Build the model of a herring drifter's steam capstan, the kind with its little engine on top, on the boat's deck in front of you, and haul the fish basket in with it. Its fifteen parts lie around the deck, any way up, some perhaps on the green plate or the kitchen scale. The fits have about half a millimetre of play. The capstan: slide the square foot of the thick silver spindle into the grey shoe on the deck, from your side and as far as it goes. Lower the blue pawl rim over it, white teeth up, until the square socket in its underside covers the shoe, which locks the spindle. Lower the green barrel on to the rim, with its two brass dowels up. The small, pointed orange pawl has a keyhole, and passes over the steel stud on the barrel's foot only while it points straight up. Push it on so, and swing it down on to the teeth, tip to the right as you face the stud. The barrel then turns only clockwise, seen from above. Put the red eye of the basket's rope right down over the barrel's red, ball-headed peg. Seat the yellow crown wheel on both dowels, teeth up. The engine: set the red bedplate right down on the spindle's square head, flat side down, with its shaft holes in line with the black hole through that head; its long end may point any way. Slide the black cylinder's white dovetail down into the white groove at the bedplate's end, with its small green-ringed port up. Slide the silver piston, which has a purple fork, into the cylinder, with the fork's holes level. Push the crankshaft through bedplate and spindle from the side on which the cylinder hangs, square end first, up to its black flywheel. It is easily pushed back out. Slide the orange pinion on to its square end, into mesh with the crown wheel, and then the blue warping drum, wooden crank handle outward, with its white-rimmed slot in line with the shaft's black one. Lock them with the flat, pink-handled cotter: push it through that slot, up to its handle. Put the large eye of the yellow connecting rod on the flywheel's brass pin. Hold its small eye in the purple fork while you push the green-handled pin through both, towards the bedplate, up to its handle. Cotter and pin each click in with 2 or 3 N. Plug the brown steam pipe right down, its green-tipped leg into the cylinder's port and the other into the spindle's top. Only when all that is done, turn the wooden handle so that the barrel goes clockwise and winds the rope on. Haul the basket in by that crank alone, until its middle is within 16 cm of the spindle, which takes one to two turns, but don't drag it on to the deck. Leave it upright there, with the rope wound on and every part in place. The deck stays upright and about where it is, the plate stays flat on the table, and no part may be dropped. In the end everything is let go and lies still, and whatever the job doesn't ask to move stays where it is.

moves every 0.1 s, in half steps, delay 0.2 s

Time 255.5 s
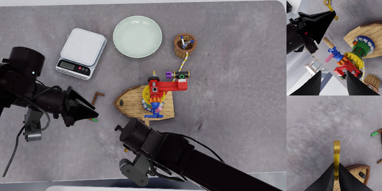C572 R488661267460589520427455552006 L473628283573568492451559564031

R481432525493564553496
R480430527493564553496
R482426529493564553496
R482424534494564552496
R481426535494562552496
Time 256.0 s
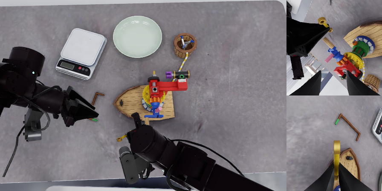C572 R486648272445574539480443579006 L473628283573568492451559564031

R479440541496554546496
R475452546497548544496
R474478541498540536496
R476496533500534532496
R483490521504520523496
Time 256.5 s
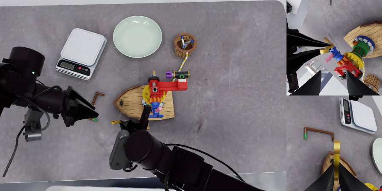C572 R484639282447559561536450579006 L473628283573568492451559564031

R490480513505510515496
R493474508504504510496
R493476506505502509496
R493476506505502509496
R493476506505502509496
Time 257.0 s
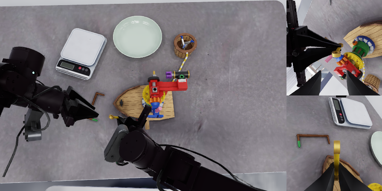C572 R483641285450556566548455575006 L473628283573568492451559564031

R496480505504502506496
R497486503
R497492501
hold
hold
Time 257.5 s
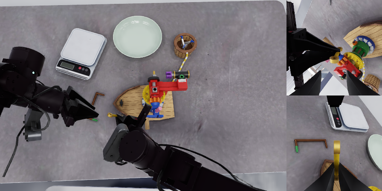C572 R482638285449553568550455574006 L473628283573568492451559564031

hold
L512512498
L522522498499502497500
L530528500
L532528500
L530524500
L528520501
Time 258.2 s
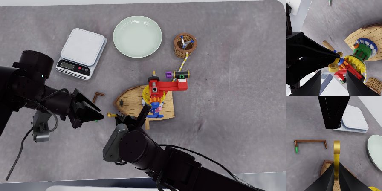C572 R482638285448552568551455573006 L475632282573568491452560564031

L517512501
L508506501
hold
hold
hold
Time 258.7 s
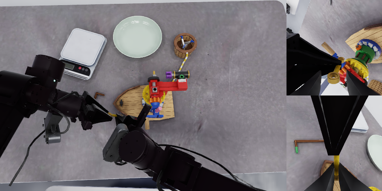C572 R482638285448552568551455573006 L480636282573568491452560564031

L501502498498500499469
L500500500498500499469
L500500500498500499484
L500500500498500499486
L500500500498500499486
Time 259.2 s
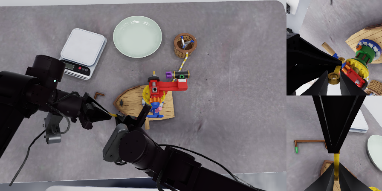C572 R482638285448552568551455573006 L480636282573567491452560564015

L500500500500500500486
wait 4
R502500501500500500514
R500500500500500500511
R500500500500498500508
hold
hold
hold
